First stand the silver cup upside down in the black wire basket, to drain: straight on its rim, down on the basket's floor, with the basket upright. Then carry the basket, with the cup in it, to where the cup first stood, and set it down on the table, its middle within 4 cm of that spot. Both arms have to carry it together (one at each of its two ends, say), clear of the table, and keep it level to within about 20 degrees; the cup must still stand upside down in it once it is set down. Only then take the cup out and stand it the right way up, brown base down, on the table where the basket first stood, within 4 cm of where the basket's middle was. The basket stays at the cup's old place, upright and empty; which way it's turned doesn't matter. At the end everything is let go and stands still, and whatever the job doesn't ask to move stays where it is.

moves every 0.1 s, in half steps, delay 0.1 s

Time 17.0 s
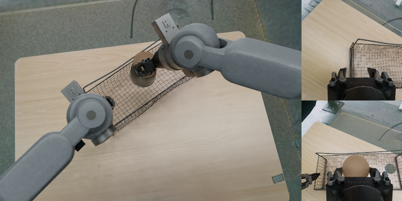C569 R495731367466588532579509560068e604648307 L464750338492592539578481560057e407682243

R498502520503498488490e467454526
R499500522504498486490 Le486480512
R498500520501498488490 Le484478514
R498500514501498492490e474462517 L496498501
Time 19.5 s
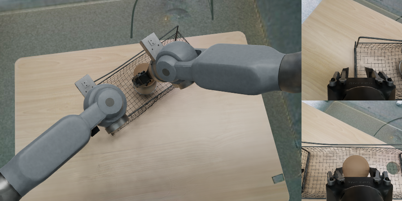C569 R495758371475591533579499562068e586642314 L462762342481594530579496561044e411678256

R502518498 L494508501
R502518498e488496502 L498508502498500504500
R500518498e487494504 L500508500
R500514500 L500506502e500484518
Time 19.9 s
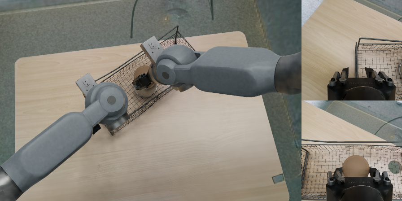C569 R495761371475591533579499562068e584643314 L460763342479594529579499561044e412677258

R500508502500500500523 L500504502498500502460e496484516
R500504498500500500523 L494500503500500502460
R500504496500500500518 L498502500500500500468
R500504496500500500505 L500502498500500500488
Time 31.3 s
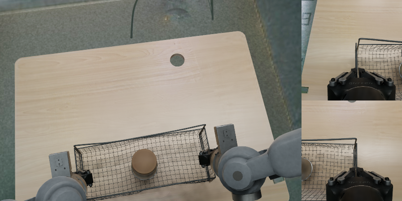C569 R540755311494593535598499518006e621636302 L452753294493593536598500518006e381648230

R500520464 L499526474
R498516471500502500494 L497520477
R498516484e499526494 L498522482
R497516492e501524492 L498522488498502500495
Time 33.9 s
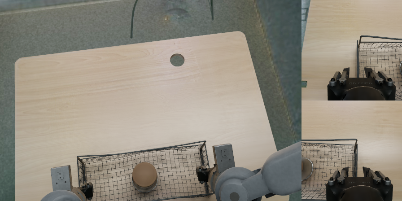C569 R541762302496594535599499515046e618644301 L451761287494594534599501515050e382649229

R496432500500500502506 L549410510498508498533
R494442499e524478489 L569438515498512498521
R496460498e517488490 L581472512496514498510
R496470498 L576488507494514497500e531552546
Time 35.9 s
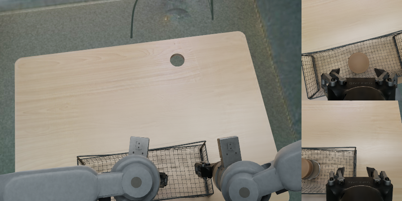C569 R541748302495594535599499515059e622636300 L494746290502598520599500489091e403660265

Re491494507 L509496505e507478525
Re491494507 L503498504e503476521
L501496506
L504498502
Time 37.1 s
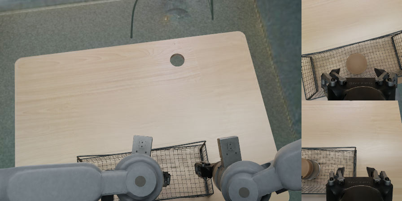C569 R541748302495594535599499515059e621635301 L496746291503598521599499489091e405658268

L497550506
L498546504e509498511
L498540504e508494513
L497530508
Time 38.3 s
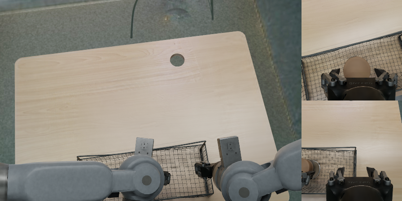C569 R541748302495594535599499515059e621635301 L497762294503598521599500488091e409659272

L499506496498502500464
L498502498500500500473
L498502498500500502489
L496502498500500502489
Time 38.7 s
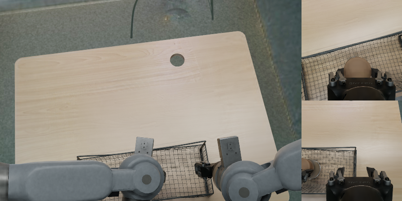C569 R541748302495594535599499515059e621635301 L497762295503598521599499488067e409659272

L498502498500500500489
hold
hold
hold
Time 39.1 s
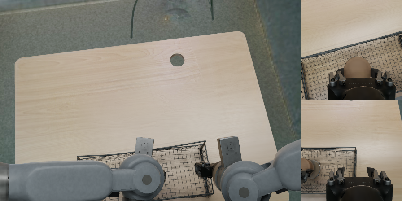C569 R541748302495594535599499515059e622635300 L497762295503598521599499488067e408659271

hold
R498494502499500508500 L498480498499498490490
R498488502500500516500 L500460498500498482490
R503480506501500522500 L505436505505500472490
R503478504501500528500 L511422505506500465490
R507484505500502518500 L504448502503498478490
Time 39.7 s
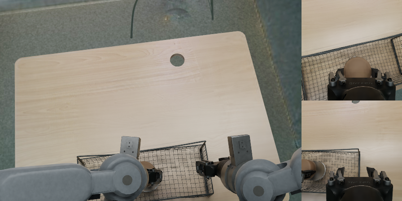C569 R539745303481592535598514516059e631632294 L496755294518596521598485489067e399654264

R508486503500500518500 L507446505505500478490e458480446
R496478503501498528500 L512430503506500468490e445472423
R510488503500502516500 L501450504505498478490
R505486505500502516500e542498439 L508454503503500476490
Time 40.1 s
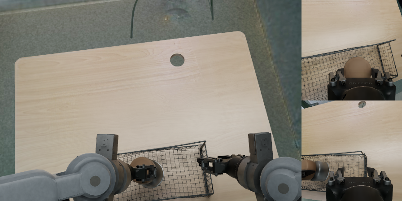C569 R539742303467588535594530516059e642629281 L496744294534591524594468490067e388647250

R491476505501498528500e548496421 L509446505504500466490
R501476508500502532540 L498446514506496465490
R503478510500502530540 L503454510504498464490
R503482508500502530531 L500460514504498466490
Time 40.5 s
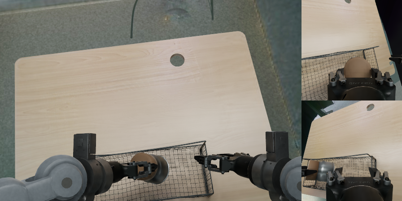C569 R535736304448578534585549517080e650627268 L497734295554580527584447489067e381641238

R499482508500500530512 L495466522506496467490
R499484506500500530500 L495470522506496465490
R497484506500502530500 L493474521504496464490
R497486506500502530500 L491478523504498466490
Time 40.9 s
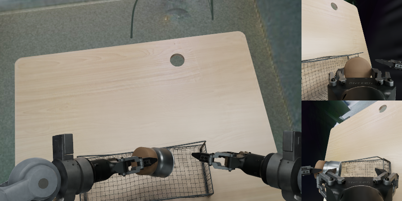C569 R532730305430563534570569518101e654627260 L498726297573561530567426488067e378638229

R493486505498500530500 L491482525504498466490
R491486505499500528500 L491484525504496466490e503524492
R487484504501500528500 L493486523504496466490e506530499
R485484504500500530500e492528513 L497482526504496464490
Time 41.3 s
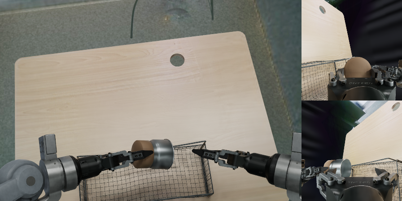C569 R530725305418547534554582518101e654628260 L497722300585542532548414487067e378639226

R487484506500500530500e490532517 L495484528504496466490
R487484506500500532500 L495486528504496466490
R485486504501498528500 L495488526506498468490
R494498503500498516500 L494496517504498480490
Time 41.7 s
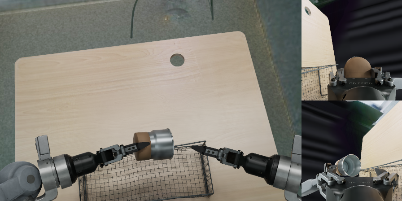C569 R525718306408522533529594519101e651634265 L498718305593514535521404484067e381647230

R496496503500500514500 L494496515502498484490
R494492503500500516500 L498488514502498480490
R492494503500500514500 L500490516502498482490
R493496505501500512500 L498492516502498484490
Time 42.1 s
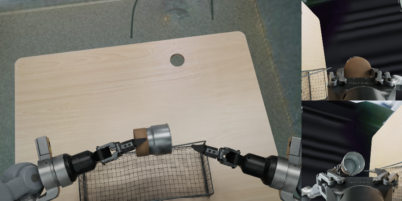C569 R523716306406511532517597519101e648639269 L497717307593501536508402483067e384653233

R494496503501500512500 L498490516504498484490e516532504
R494494503501500512500 L498492514504498484490e516534502
R494494503501500512500 L499490512502498484490
R498500504501500506500e497516496 L501492510501500492490
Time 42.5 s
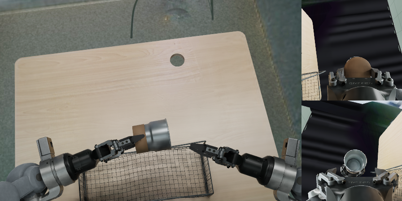C569 R521714306405501532508598519101e646642271 L497715309592490537497402481067e386658234

R502504502e503508492 L499496506
R504504502 L499494506
R504504502 L501492506
R504504502 L501492506
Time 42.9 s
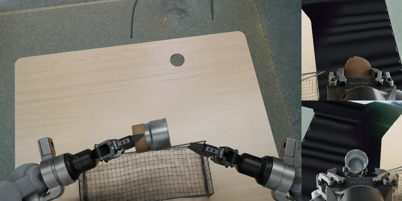C569 R521713306405499532505598519101e646644271 L497716309592489537495402482067e387659234

R504504502 L501492506
R502504500 L501494504
L502496502
hold
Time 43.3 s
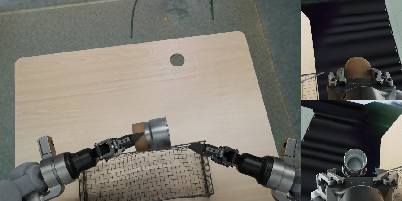C569 R521714306405499532506598519101e646644271 L497715310592488537495402481067e387659234

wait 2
R479500507
R456500517
R441494519
R445494517
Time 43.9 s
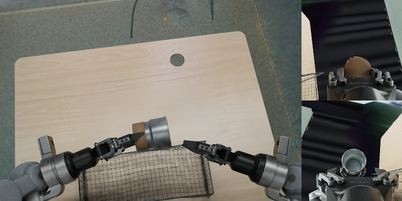C569 R516715308405500532507598519101e644646274 L497715310592488537495402481067e387659235

R456494515
R464496514
R477498509e492516503
R481496508e494514499
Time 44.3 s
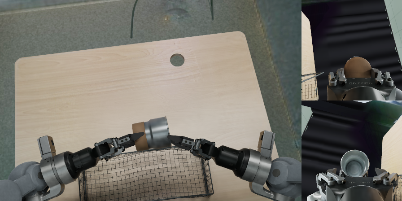C569 R508714311405500532506598520101e640649278 L497715310592488537495402481067e387659235

R481498506
R481498504
R483498504
R485500506
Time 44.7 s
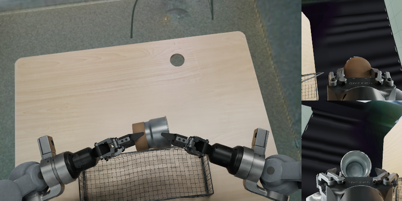C569 R504714312405500532506598520101e638651278 L497715310592488537495402481067e387659235

R483498506
R485498506
R492498503500502502460
R496500503500502502460
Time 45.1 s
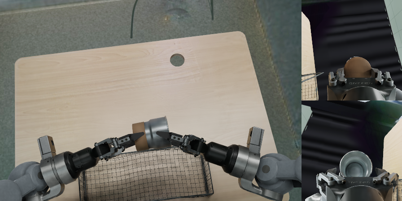C569 R502714313405500532506598520096e637652280 L497715310592488537495402481067e387659235

R498500500498500502470
R498498500498500500488
R498498500500500500488
R498498500500500500488
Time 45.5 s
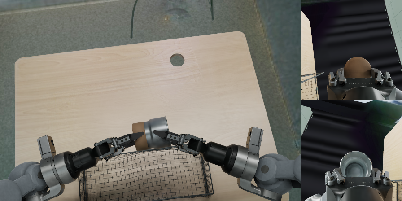C569 R501714313405499533506598519074e637653280 L497715310592488537495402481067e387659235

hold
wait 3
L500500498500500500528
L500500498500500500528
L500502500500500500522
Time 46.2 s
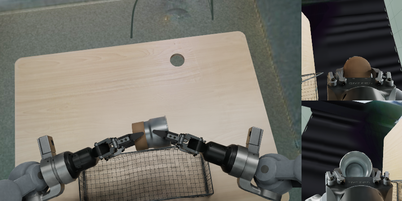C569 R501714313406500533506598519074e637653280 L497714310592488537495402481080e387660235

L498504502500500500507
L498504502
hold
hold
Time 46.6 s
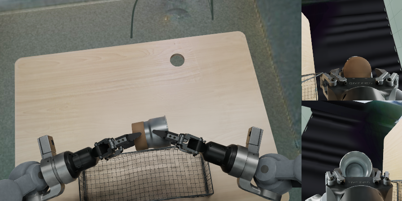C569 R501714313406500533506598519074e637653280 L497714310592487537494402481094e387659234

hold
L475504489
L452506480
R509504509500498496490 L433516473
R518510520503498490490 L433516472
R525514527504500486490 L437514474
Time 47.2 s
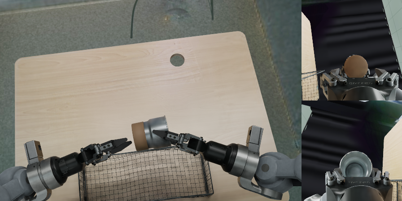C569 R502714314405501532507598520074e637652280 L487715306592487536494402480094e385657231

R511526538507498475490 L440512476
R498534550512496467490 L440514476e492494471
R491528555514494466490 L462512485e497500475
R489536555513494463490 L484504498
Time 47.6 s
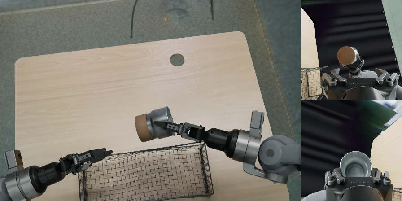C569 R503720322406517530526593526074e638646282 L476717301592487536494402481094e383655227

R491534557512494465490e487486523
R489534555512494465490e483490522
R492532562512496465490
R488528561512494465490
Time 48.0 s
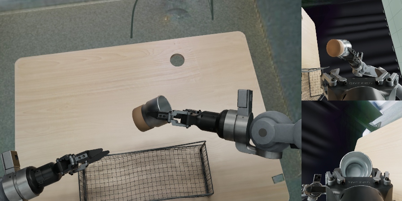C569 R501728332413540528548580535074e634643288 L475717301592488537495402481094e383655226

R490532561513494463490
R491534559515494464490
R491534557514494466490e457496537
R491536557513494463490e453500536
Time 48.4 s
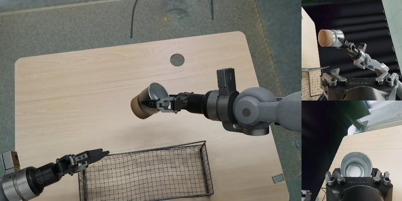C569 R499736343425559529565562545074e626639297 L475717301592488537495402481094e383655226

R488534561512496465490
R486530561512494465490
R490532561513494463490
R492534562515496464490
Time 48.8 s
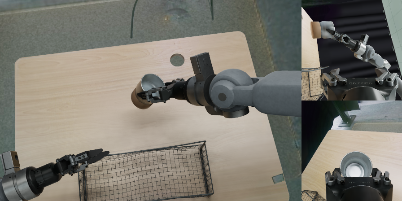C569 R497743354441574531576539552074e614638305 L475717301592488537494402481094e383655226

R493536560515496464490
R493540558513494463490
R493546554510494469490e427524521
R496548546509498475490e440534511
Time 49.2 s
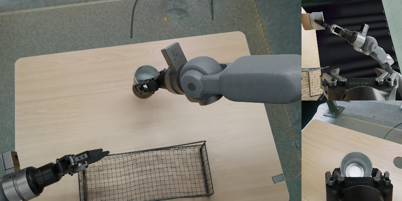C569 R495751365460584536580513558074e599638312 L475717301592488537494402481094e383655226

R500548534506500483490 Le501506490
R497534524504500486490 Le501506490
R504530517503500492490
R505530509
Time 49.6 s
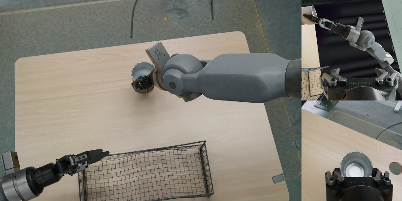C569 R494759371469587540580501560074e589643314 L475717301592487537494402481094e383655225

R507528505
R503522504
R501518504500502498490e497522494
R504518502e497524494
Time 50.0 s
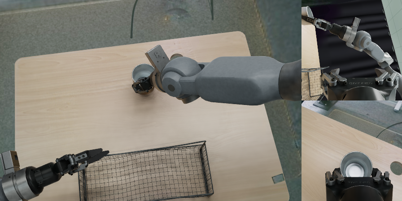C569 R495763371470587540580500560074e587645313 L475717301592487537494402480094e383655225

R502516502
R503516506
R501510504
R502506502500500498527
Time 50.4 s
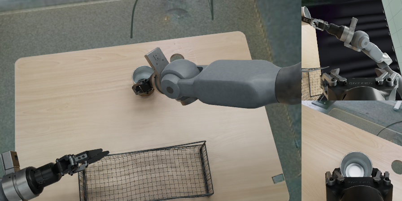C569 R495766371471587540580500559074e586648313 L475717301592488537495402481094e383655225

R502502502500500498527
R504502502500500498521
R505502505500502498506
R505502505
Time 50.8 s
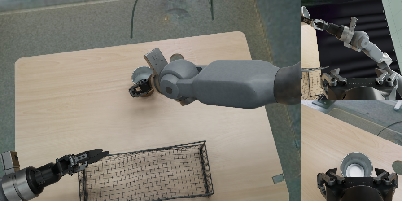C569 R494767371471587540580499560099e586648313 L475717301592488537495402481094e383655225

hold
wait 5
R507480489
R515458480
R520430468
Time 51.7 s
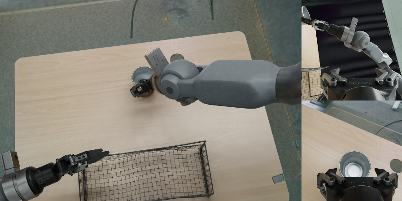C569 R496765371472587540581498559099e588647313 L475717301592488537494402481094e383655225

R523414461
R517422464e562466490
R512436469e550476490
R504466480
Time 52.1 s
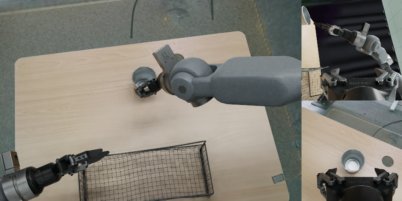C569 R501751364473587540581498559099e598640312 L475717301592488537494402481094e383655225

R499486492
R498496498
hold
hold
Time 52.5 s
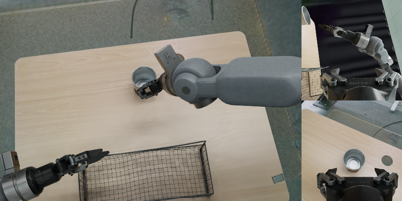C569 R501748363472587540581499559099e601639311 L475717301592488537494402481094e383655225

hold
hold
hold
hold
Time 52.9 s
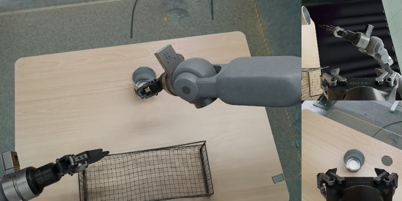C569 R501747363472587540581499559099e601638311 L475717301592488537494402481094e383655225

hold
hold
hold
hold
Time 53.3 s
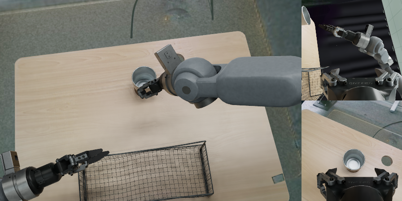C569 R501747363472587540581499559099e601638311 L475717301592488537494402481094e383655225

hold
hold
hold
hold
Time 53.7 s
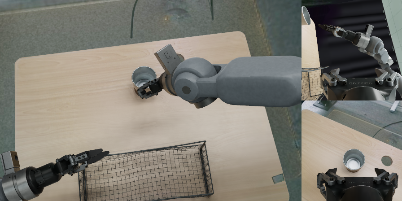C569 R501747363472587540581499559099e601638311 L475717301592488537494402481094e383655225

done
